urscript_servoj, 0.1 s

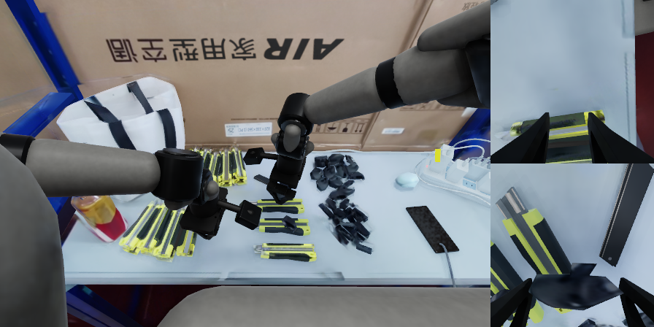R joints -85 10 -105 -73 75 47 -17, 462 -46 48, 1 0 -100, 93 -37 1, 75. L joints -64 60 -90 -132 -6 50 -51, 336 135 65, 0 0 -100, -97 23 0, 32. Torso joints 605. Base. Camera 66 60 550, 70 -1 -72, 0 -100 1
servoj([-1.4829, 0.1691, -1.8325, -1.2807, 1.3058, 0.8280, -0.2998]) # right
rq_move(41) # right
servoj([-1.1124, 1.0490, -1.5785, -2.3027, -0.1132, 0.8793, -0.8949]) # left
rq_move(163) # left
set_torso([0.605])
set_base([0.000, 0.000, 0.0000])

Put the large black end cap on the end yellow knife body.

servoj([-1.4667, 0.1743, -1.8238, -1.2931, 1.3400, 0.8457, -0.2578]) # right
rq_move(159) # right
rq_move(160) # left
set_base([0.000, 0.000, 0.0005])
